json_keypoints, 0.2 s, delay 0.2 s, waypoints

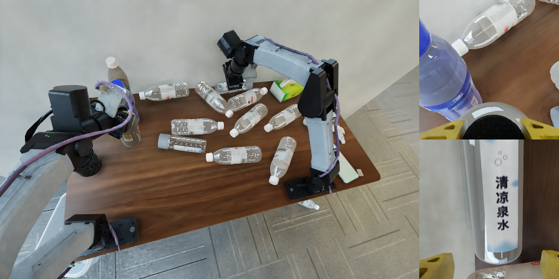R 486 -167 101, 39 -11 -92, -92 -5 -38, 55. L 314 250 189, 69 -44 -58, -59 -81 -8, 31. Camera -69 145 687, 43 -23 -87, -24 -96 13
{"right": {"points": [439.8, -153.7, 210.8, 520.7, -165.0, 115.2, 451.7, -168.9, 86.6]}, "left": {"points": [231.4, 302.7, 257.7, 299.0, 229.0, 186.5, 329.1, 270.5, 190.7]}}

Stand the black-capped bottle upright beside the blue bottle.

{"right": {"points": [440.6, -154.8, 212.1, 520.6, -165.7, 115.8, 451.9, -169.9, 87.9]}, "left": {"points": [242.6, 317.5, 259.6, 308.4, 241.4, 190.6, 335.2, 277.2, 191.1]}}
